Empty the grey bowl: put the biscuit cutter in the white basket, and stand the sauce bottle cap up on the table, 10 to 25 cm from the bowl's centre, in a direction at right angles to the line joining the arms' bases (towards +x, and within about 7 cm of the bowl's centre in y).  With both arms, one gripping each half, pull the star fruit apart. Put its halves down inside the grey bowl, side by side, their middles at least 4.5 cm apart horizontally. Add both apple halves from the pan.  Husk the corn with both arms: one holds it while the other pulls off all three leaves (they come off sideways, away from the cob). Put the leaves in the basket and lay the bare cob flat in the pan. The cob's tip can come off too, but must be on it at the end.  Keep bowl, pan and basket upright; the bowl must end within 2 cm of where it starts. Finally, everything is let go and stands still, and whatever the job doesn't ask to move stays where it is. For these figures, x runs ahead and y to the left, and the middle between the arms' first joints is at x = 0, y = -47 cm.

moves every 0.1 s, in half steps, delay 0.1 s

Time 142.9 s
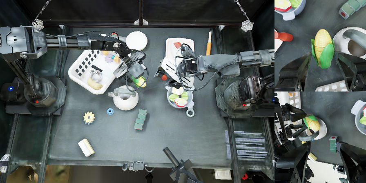C571 R522682329447584512576553463053 L499709337542585468427511432044

R441468515508520535500 L497456507476466472490
R458484507506510525500 L500464507483476480490
R467506504506502510500 L498470508484478482490
R472520503 L497472507485480483490
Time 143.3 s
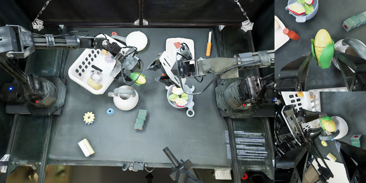C571 R514676333434572522558567455053 L498704336558574467441510420044

R472524503503498501500 L497472507483478484490
R479516504 L498476508487484487490
R485508502 L498476508487484487490
R492504502 L498474508486484485490
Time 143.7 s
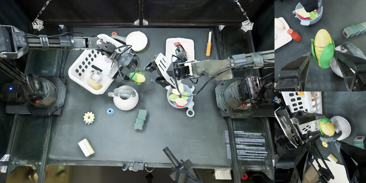C571 R510679333433571522558568456053 L498701336567567467450507414044

R495504503 L497474507484482486490
R495504503 L498478508485484488490
R496502500 L498480508485484488490
R496502500 L497478507484484486490
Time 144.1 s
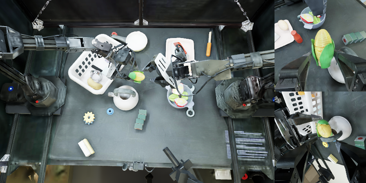C571 R510680333433571522558569456053 L497698335574559467458502409044

L498480508488488488490
L498486508493492493490
L501492509498496497490
L500492507
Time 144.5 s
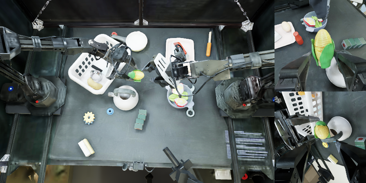C571 R509680333433571523558569456053 L497696335578553468463499407044

L501494506
L501494506
L501494506
L501494506
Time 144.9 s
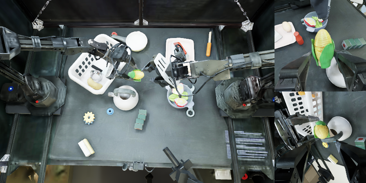C571 R509680333433571523558569457053 L497696335579553468463499407044

L500496504
hold
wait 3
R491512508505498504500
R482518516506498506500
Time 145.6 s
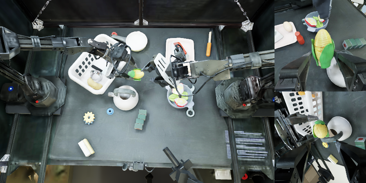C571 R509680333433571523558569457053 L497695336579553469464499407044

R483524518508496505500
R489528516
R490526513
R493524511
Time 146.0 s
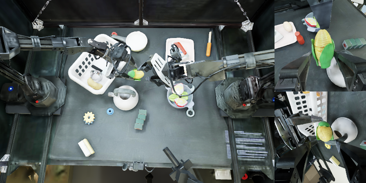C571 R505682335430567524556573460053 L497695336579553469464499407044

R495520510
R494518509
R494518509
R490514511
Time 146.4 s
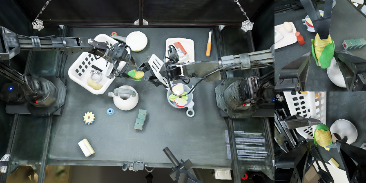C571 R504685336430568524557572460053 L497695336579553469464499407044

R494506509
R495500508
R499498506
R499496506
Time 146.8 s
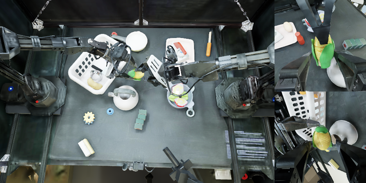C571 R502687337431568524557572460053 L497695336579553469464499407044

R500498504
R500498504
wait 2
R501500502501500502460
R500500500501500502460
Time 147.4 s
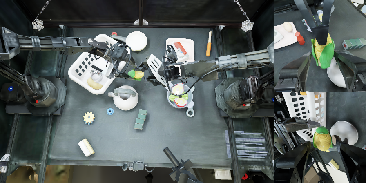C571 R502687337431568524557572460046 L497695336579553469464499407044

R502500499500500500461
R501498497500500500470
R501500497500500500470
R502500499500500500470 L501502497
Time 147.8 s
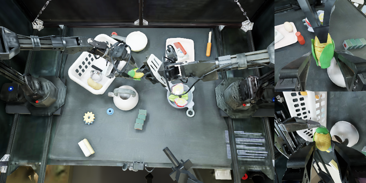C571 R502687338431568525556572460030 L497695337579553469464499407044

R502500499
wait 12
L500502500500500500514
L500502500500500500511
L498502497500502500509
hold
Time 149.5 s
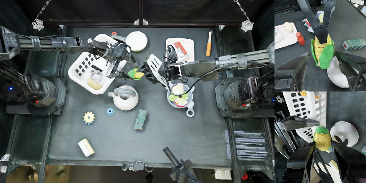C571 R503687338431568525556572460030 L497695336579552469464499407054

L497504499
hold
L485492507
L473484510501498502500
L468478513
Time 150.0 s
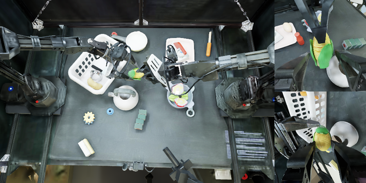C571 R503687338431568525556572460030 L497695336579553468463499407054

L472480512
L478482506501496502488
L482484504501494502488
L483486503504492502493
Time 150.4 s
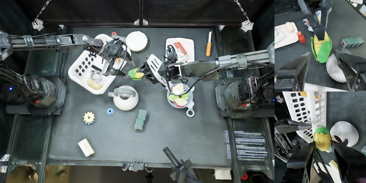C571 R503687338431568525556572460030 L493691337579553469464500407046

L485484502504494502500
L485486502504494502500
L486486497503496501500
L487486498504494500500
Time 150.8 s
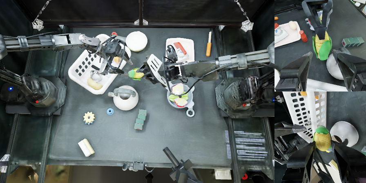C571 R503687338431568525556572460030 L492688338579555473467502406043

L489494497
L493498500
R500500500485514507490 L494502499
R497498499471530513490 L494502499
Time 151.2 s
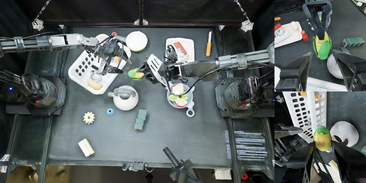C571 R503687338431568525555572458030 L491687338580555476469503405043

R500500500462538514490 L496500498
R500500500460538515490 L496500498
R502502499475524509490 L497502499
R500500500490510504490
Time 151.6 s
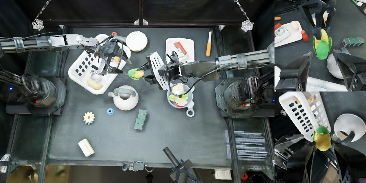C571 R503687338430567526538565435030 L491687338580555476469503405043

hold
hold
hold
L509508499498502501500
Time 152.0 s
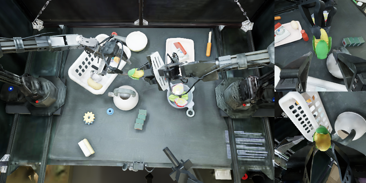C571 R503687338430567526534563430030 L490687338580555476469503405043

L518512496497504499500
L525516494
L522508498
L522506498501504497500
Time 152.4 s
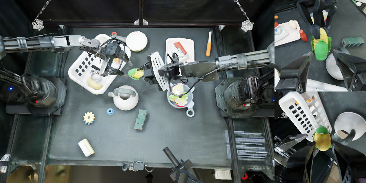C571 R503687338430567526534563430030 L492689337579555474468501405043

L521506499
L521508499
L519502500
L519504500
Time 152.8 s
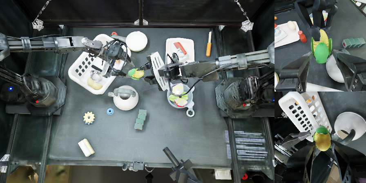C571 R503687337430567526534563431030 L494691337579555473467502406043

L521504499
L519504500
L513502499
L510498501
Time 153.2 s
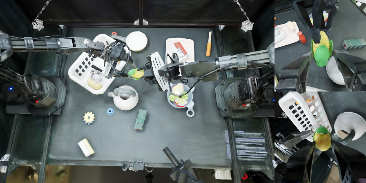C571 R503687337430567526535563431030 L496692336579555473467501406043

L508498502
L508498502
L508496502
L507498503
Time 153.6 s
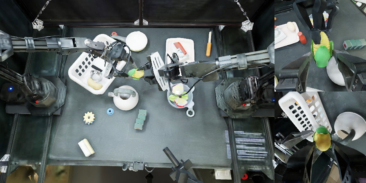C571 R503687337430567526535563431030 L496692336580554473467502406043

L504498502500500500460
L502498503500500500460
L501500502500500500468
L501500502500500500468
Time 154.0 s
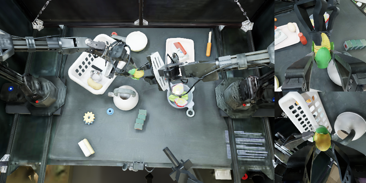C571 R503687338430567526535563430030 L497692336580554473467502406032

L500500500500500500468
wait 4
L498492501
L497488502498500497490
L498484501
L498482504498500492490
L498476504498500489490
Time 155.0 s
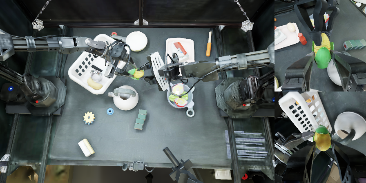C571 R503687337430567526534563430030 L497691336580554472466502406032

L497474507498498489490
R501504502 L496470505496498490490
R501506502 L495472508498498492490
R502508499 L494468506499498494490
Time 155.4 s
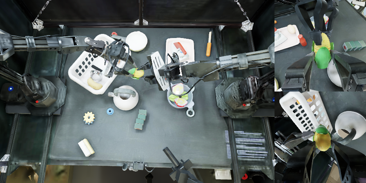C571 R503686338430566526534563431030 L497690336581551471465501406031

R502508499 L495466508500498493490
R502508499 L494460509500496493490
R502510499 L493458511500496493490
R502510499 L495464510501498494490
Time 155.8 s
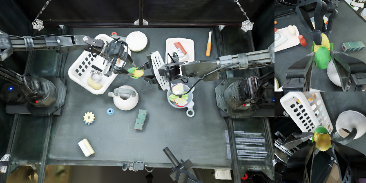C571 R502685338429565526533564431030 L496689336581551470465500406030

R504514500 L495462510503498493490
R505514497 L494460513503498493490
R506516499 L496462512503496493490
R504512500 L499474510501496494490
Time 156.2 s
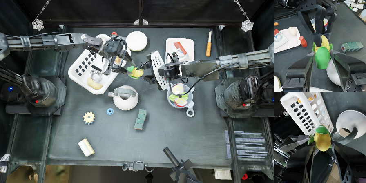C571 R502685338429566526534564431030 L495685337582550471466501406030

R503508498 L498488504
R503506501 L498490504
R502504499 L498492504
L498492504
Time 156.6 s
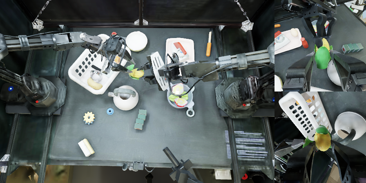C571 R503687338430567526534563430030 L495684337582549471466502406030

L498494504
L498498504
hold
hold
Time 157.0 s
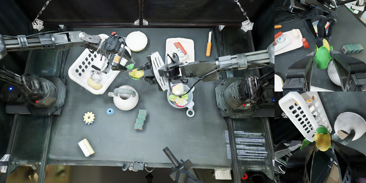C571 R503687338430567526534563430030 L495683338583548472466502406030

hold
hold
L484500508502500508490
L470494516505498516490
L457508533510496524490
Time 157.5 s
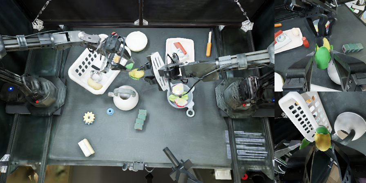C571 R503687338430567526534563430030 L493683339582551472468501405030

L451522547514494531490
L457526545514496527490
L458532550515494528490
L453536550515494533490
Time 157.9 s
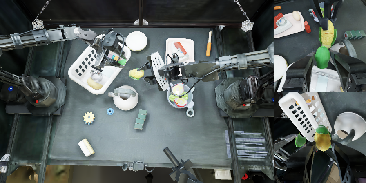C571 R503687337430567526534563430030 L485687345573565478471500404030

L464528541512494528490
L462532542513496529490
L459538548515494533490
L465534543512494528490
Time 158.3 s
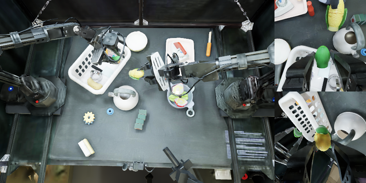C571 R503687337430567526534563430030 L477692352561578486475502403030

L463538546513494529490
L459542551514492534490
L463536544511494529490
L462536545512494530490
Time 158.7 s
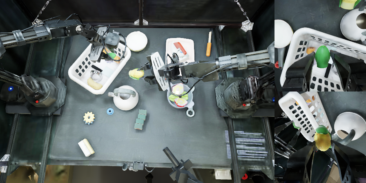C571 R503687337430567526534563430030 L469697360546589495479505402030

L458544550515492536490
L465538543513494529490
L471544537512496528490
L473558536513494529490
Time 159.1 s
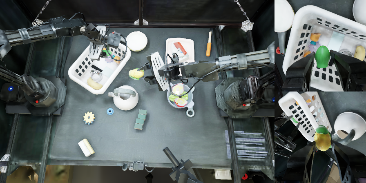C571 R503687337430567526534563430030 L463703366531595502483508402030

L482546525509496523490
L494548513505502511490
L500552504503504505490
L500558500
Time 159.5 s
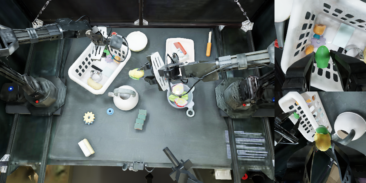C571 R503687337430567526534563430030 L459710371520598508486511402030

L496550498
L496544498
L498538497
L497536495
